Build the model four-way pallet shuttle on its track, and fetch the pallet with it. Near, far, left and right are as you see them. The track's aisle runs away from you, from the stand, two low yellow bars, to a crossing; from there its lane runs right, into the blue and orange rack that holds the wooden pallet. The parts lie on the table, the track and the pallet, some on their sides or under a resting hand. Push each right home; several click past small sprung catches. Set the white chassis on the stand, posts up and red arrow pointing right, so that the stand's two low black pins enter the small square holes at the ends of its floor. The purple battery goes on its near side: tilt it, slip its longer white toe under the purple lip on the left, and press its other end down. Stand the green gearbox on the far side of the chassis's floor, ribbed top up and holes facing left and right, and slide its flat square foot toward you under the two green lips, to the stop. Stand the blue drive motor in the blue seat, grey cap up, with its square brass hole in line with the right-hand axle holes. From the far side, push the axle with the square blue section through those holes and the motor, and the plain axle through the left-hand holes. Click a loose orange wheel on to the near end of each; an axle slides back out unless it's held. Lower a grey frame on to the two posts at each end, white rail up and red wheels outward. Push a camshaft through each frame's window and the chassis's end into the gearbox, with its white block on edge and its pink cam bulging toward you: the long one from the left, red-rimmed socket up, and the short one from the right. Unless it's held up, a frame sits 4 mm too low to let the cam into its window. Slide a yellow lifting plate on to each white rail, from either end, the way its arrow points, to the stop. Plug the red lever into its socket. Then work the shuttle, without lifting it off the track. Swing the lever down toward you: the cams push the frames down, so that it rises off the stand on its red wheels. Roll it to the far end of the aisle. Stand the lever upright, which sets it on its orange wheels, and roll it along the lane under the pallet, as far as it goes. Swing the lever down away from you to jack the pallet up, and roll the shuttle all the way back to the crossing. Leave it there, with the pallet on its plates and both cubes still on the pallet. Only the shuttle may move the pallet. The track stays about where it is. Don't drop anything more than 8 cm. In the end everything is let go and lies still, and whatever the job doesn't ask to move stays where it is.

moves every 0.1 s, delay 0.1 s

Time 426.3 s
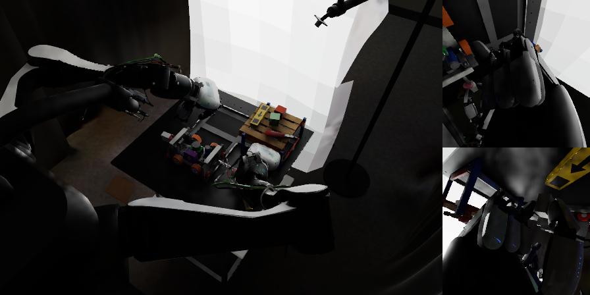C550 R517718404440570539446500416017 L481696441486595472589525538039

L522494494498509505506
L520496495499507504505
L519497497500509506505
L520496497499509506505
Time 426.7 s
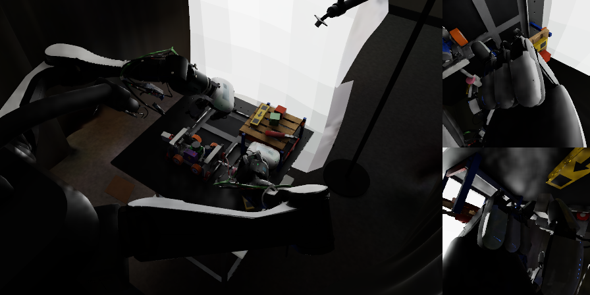C550 R517718404440570538446500416017 L489694441473593475591533525040

L514497495499505503505
L512498496499504502500
L510499498500505503500
L510498499500504503500
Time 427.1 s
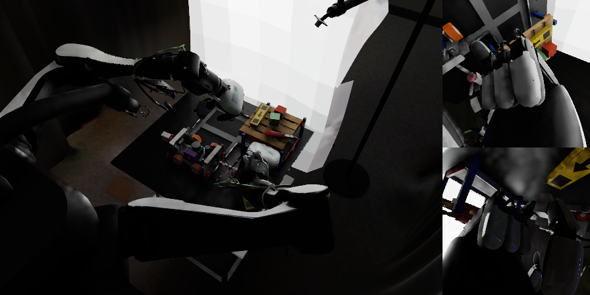C550 R517718404440570538446500416017 L494693440467591477591537517041

L510498498499504503500
L509499498499504503500
L509499498499504503500
L508499498500504502500
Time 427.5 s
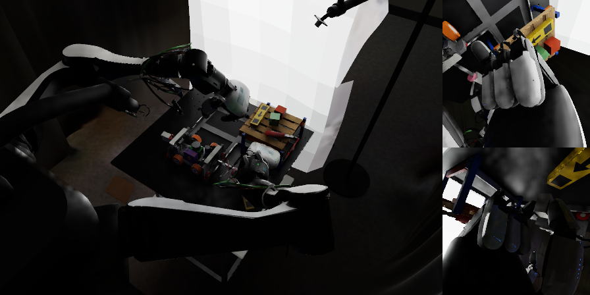C550 R517718404440570538446500416017 L497693439461590479590542511041

L506498498
L503499499
hold
hold
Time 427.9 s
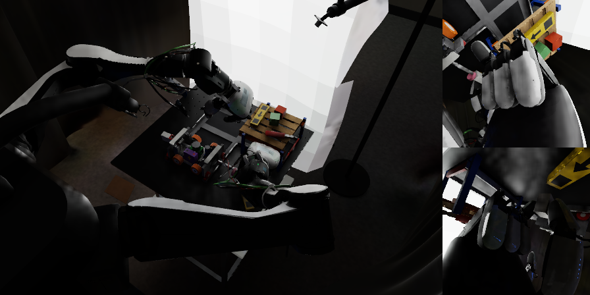C550 R517718404440570538446500416017 L498692439460590480590542510041

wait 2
R497501501
R494501502
R493501502
R492500503
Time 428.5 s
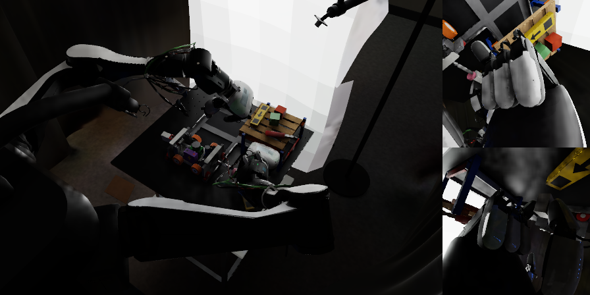C550 R516718404440570538446499416017 L498692439460590480590542510041

R491501504
R492500504
R493500503
R496500501
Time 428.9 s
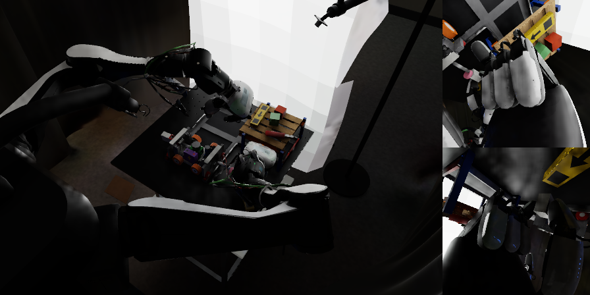C550 R514719405440570538446499416017 L498692439460590480590542510041

hold
hold
hold
R496499502501500501490
R494499503
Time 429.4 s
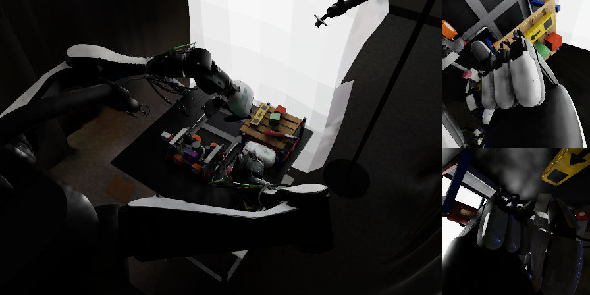C550 R514719405440570539446500416017 L498692439461590480590542510041

R494499503
R493499504
R493499504
R493499504
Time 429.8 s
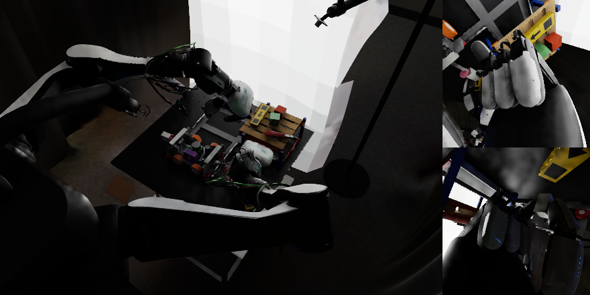C550 R512718406440570539446500416017 L498692439461590480590542510041

R492500504
R491500505
R493499504
R492499504502500500490
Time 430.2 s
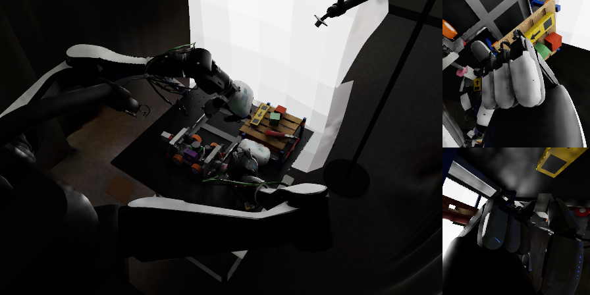C550 R510718408440570539446500416017 L498692439461590480590542510041

R492500504503500499490
R492500504
R492500504503499499490
R492500504504500498490
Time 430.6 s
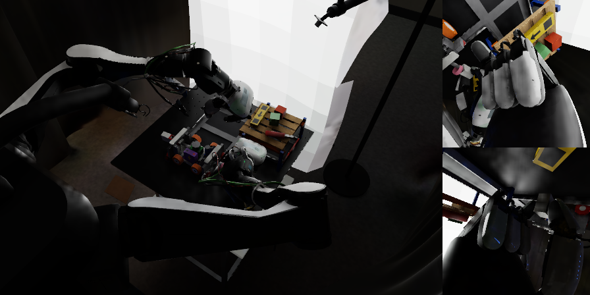C550 R508718409441569541446503416017 L498692439461590480590542510041

R492500504504500498490
R492500504503500498490
R492500504504500498490
R493500503503499499490
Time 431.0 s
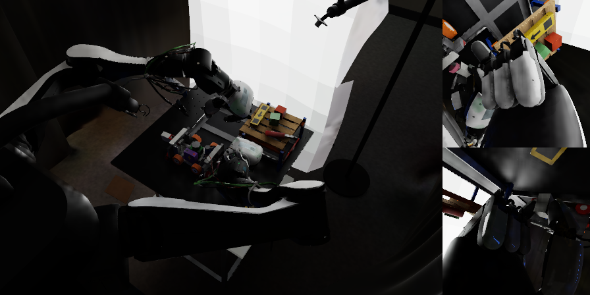C550 R505718410443569545446509417017 L498692439461590480590542510041

R493499504503499499490
R492500504
R492500504502500499490
R492500504
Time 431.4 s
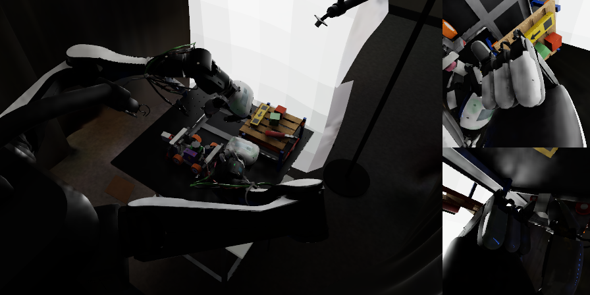C550 R503718412444569547446512417017 L498692439461590480590542510041

R492500504502500500490
R492500504
R494499502
R500500500500500500490
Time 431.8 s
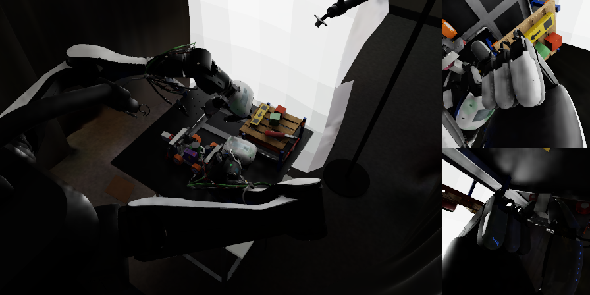C550 R503718412445569548445514418017 L498692439461590480590542510041

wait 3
R497500501
R496500503500498500490
R494501504
R500500500500500500490
hold
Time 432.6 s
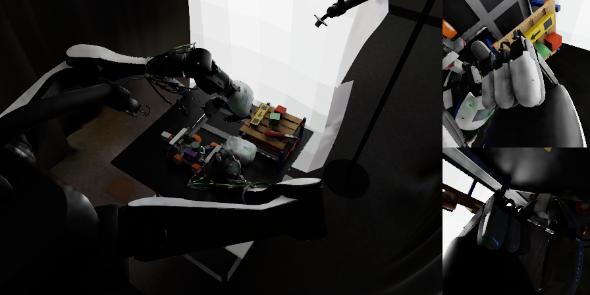C550 R503718412446569548446514417017 L498692439461590480590542510041

hold
hold
hold
R501500500502499498490
R502500499503498497490
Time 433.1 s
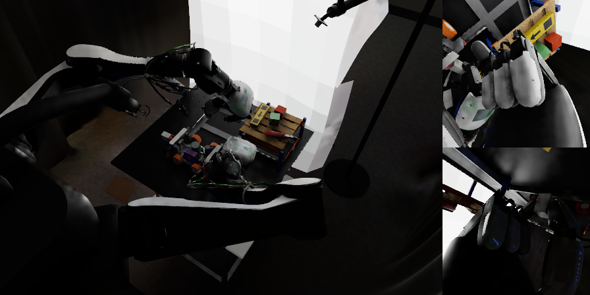C550 R503718412445569548446515417017 L498692439461590480590542510041

R502500499502499498490
hold
hold
hold
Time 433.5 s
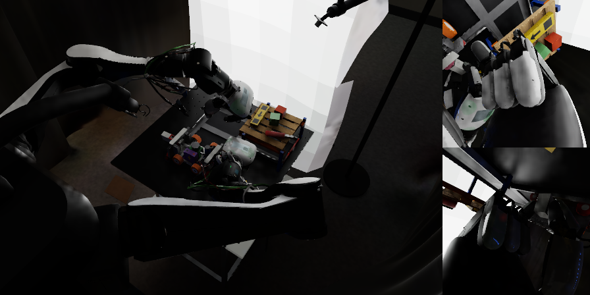C550 R503718412446569549447517417017 L498692439461590480590542510041

R498499501
R496499503
R494500504
R492501505
R500500500500500500490
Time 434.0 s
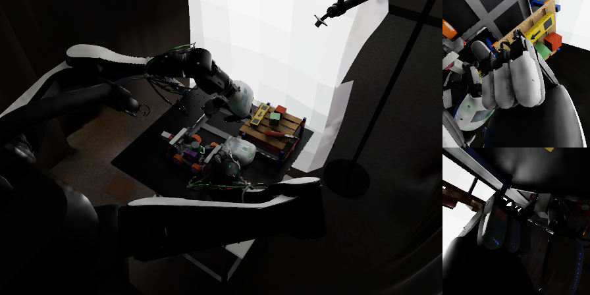C550 R503718412448570549446517418017 L498692439461590480590542510041

R500500500
hold
hold
hold
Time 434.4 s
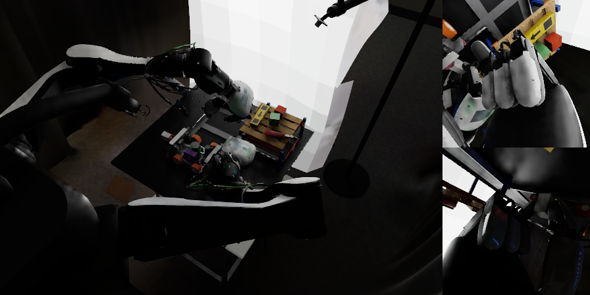C550 R503718412447569549446517418017 L498692439461590480590542510041

R498500501497500501490
R497500502495499503490
R496499502493499505490
R497500502493499505490
R496500502493499506490
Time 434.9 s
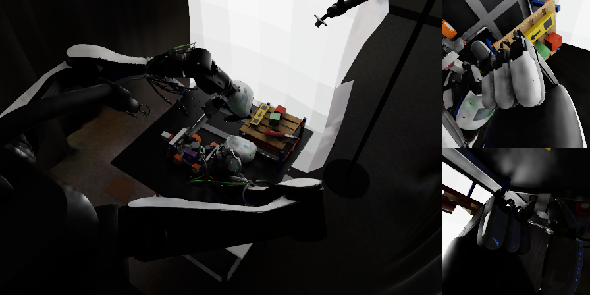C550 R503718413444571543446508417017 L498692439461590480590542510041

R497500502493499506490
R497500502493499506490
R496500502493500505490
R496500502496500504490
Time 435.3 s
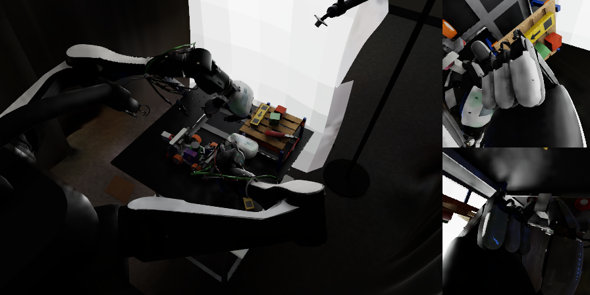C550 R503718413440571536446497416017 L498692439461590480590542510041

R496500502
R497500502
R497500502
R497500501
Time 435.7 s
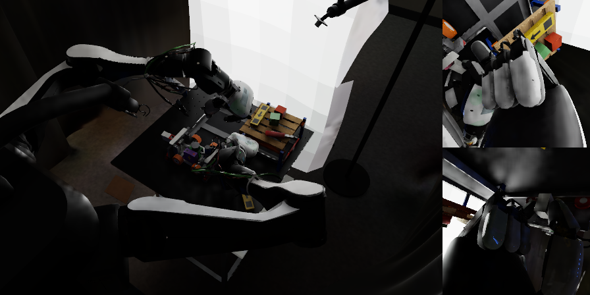C550 R502719413439571535446495416017 L498692439461590480590542510041

R497499501
R497500501
R497500502
R497500501
R497500501
R498499501
R497500501
R498500502
R498500501
R497499501
R497499501
R497500501
R498500502
R498500502
R498500501
R498500501
R498500501
R497499501
R498500501
R498500501
R497499502501499499490
R496499502502499497490
R494499502502499497490
R493499503503499498490
R494499503
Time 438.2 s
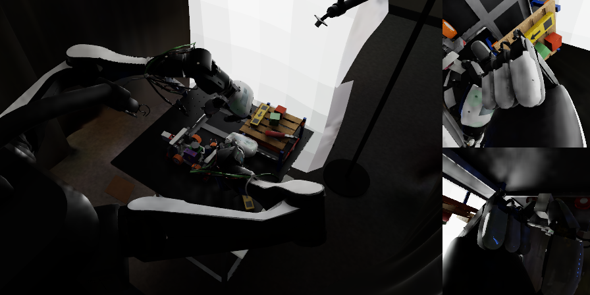C550 R502718413441572537446498416017 L498692439461590480590542510041

R496500502
R497500501
R497499501
R496499501
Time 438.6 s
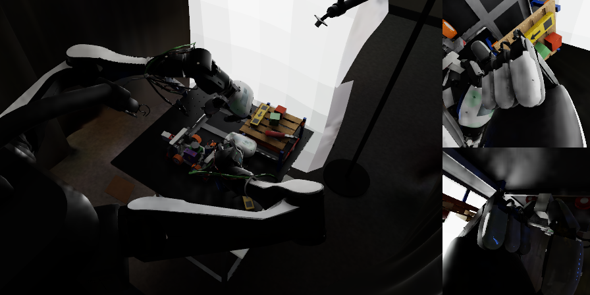C550 R502718413441572537446499416017 L498692439461590480590542510041

R497500501
R497500501
R497499501
R496500501
R497500501
R497499501
R497499501
R497500501
R497500501
R497500501
R497499501
R497499501
R497499501
R497500501
R497500501
R497500501
R497499501
R497500501
R497500501
R498499501
R498500500505500497490
R497500499510500494490
R497500499511500492490
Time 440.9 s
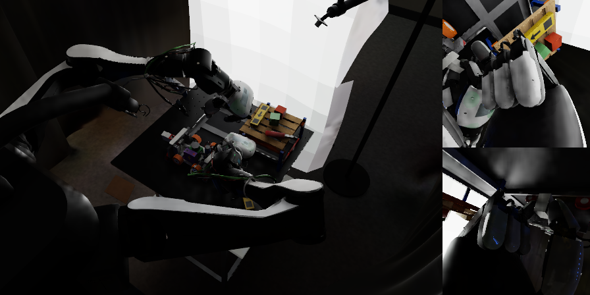C550 R501718413443571542445506416017 L498692439461590480590542510041

R497500498510500492490
R497500498509499493490
R497500499509499494490
R497500499508499494490
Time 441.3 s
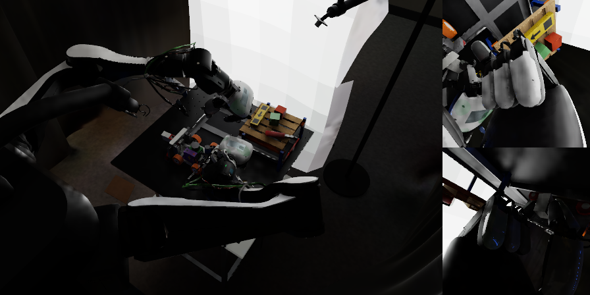C550 R501718413450570552446522419017 L498692439461590480590542510041

R497501499507499495490
R497501499507500495490
R497501499507500495490
R496501499507499495490
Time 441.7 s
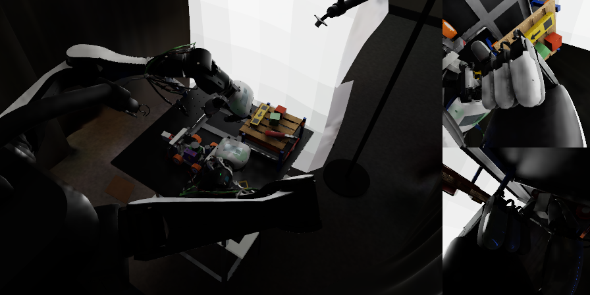C550 R501718413456568559448534422017 L498692439461590480590542510041

R497501499507499496490
R497501499508499496490
R496501499508499495490
R497501499504499497490
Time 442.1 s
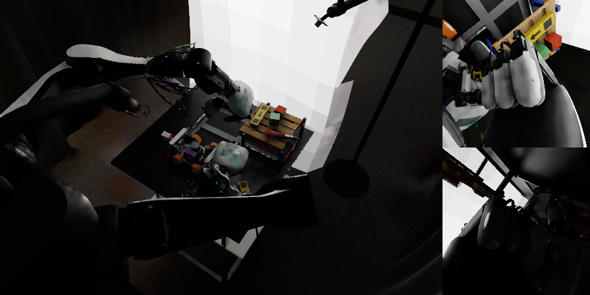C550 R501718413460564566451545426017 L498692439461590480590542510041

R496501499
R497500499
R498500499
R498500499
R497500499
R498500499
R498500499
R498500499
R498500499
R498500499
R498500499
R498500499
R498500500
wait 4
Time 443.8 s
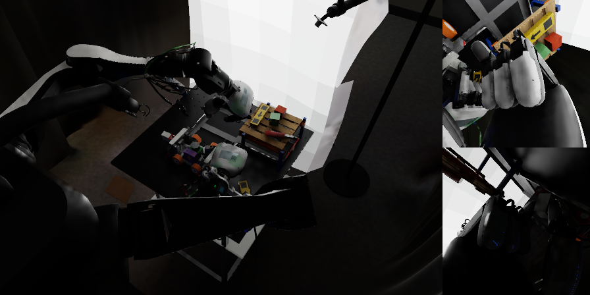C550 R501718413460564566451547426017 L498692439461590480590542510041

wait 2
R498500500497500502490
R499500500494500504490
R499500501491499506490
R499500501491499506490
R499499501490499506490
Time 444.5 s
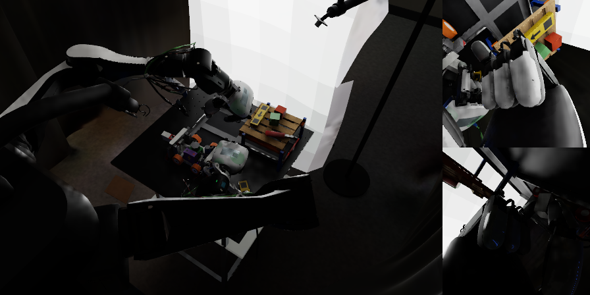C550 R501718413456567560449536422017 L498692439461590480590542510041

R499499501490500507490
R498499501490500507490
R498500501490500507490
R498500502489499508490
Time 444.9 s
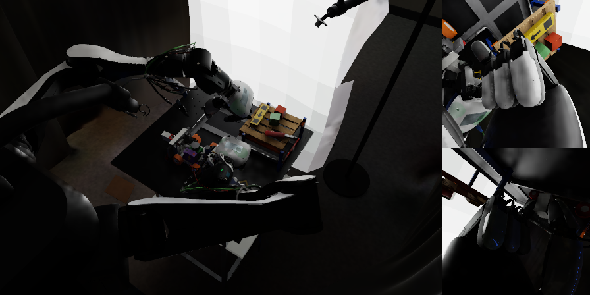C550 R500718413451571551446521418017 L498692439461590480590542510041

R497499502489499508490
R497499503489500508490
R496499503489500509490
R496499503493500507490
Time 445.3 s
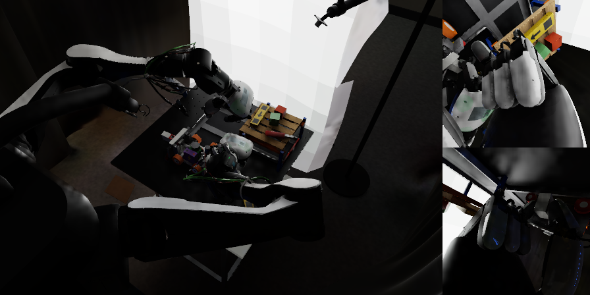C550 R500718414444573539446504416017 L498692439461590480590542510041

R497499502497500504490
R497500502
R497500502
R497499501
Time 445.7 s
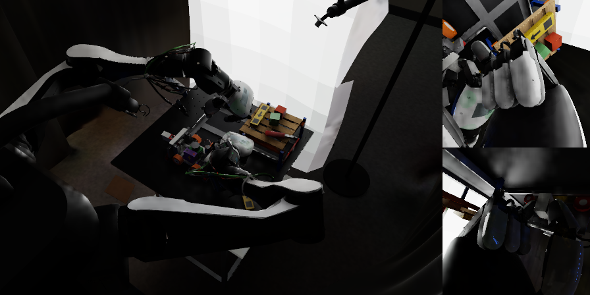C550 R500718414443573537446501416017 L498692439461590480590542510041

R497499501
R497500501
R497500501
R497499501
R497499501
R497500501
R497500501
R497500501
R497499501
R497499501
R497500501
R497500501
R498499501
R497499502
R498500501
R498500501
R498500501
R498500501
R497499501
R498499501
R497499502
R496499503499500502490
R495499504
R500500500500500500490
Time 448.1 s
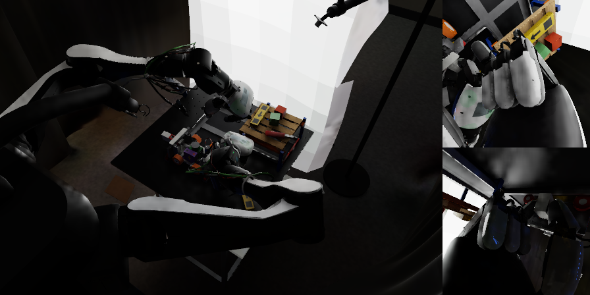C550 R500718414442573537446499416017 L498692439461590480590542510041

hold
R500500500
R500499499
R501499498
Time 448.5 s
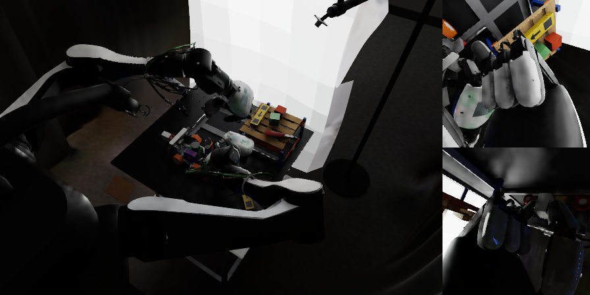C550 R500718414442573537446499416017 L498692439461590480590542510041

R501499498
R501500498
R501500498
hold
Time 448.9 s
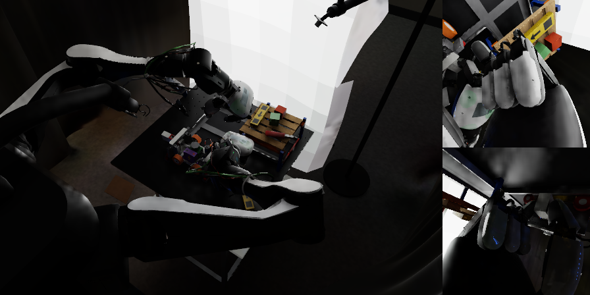C550 R500718414442573537446500416017 L498692439461590480590542510041

R500500499502500499490
R500500500504500497490
R499500500505500496490
R498500500506501496490
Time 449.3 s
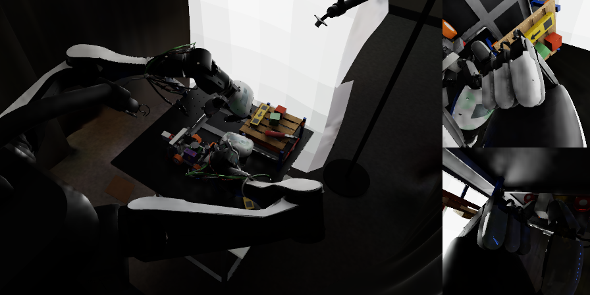C550 R500718414444573540447505416017 L498692439461590480590542510041

R499501500506501496490
R499501500505500496490
R500500500505500496490
R500500499505501496490
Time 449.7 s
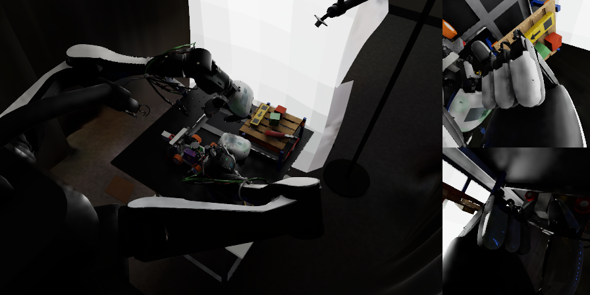C550 R499718414447572545447514416017 L498692439461590480590542510041

R500500499503501497490
hold
hold
hold
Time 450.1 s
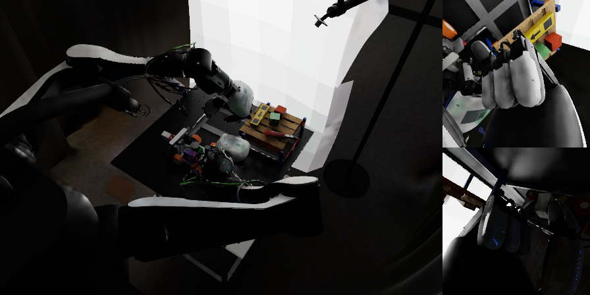C550 R499718414449572547447517417017 L498692439461590480590542510042

R501500499
R502500498
R502500499500500500518
R502500499500500500518
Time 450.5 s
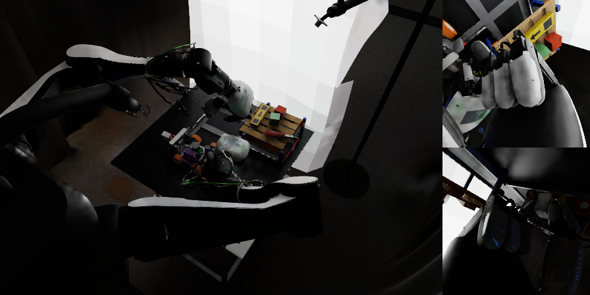C550 R499718414449572547447517417017 L498692439461590480590542510042

R502500499500500500515
R505501498500501499509
R507501498500502499507
R508501499499502498506
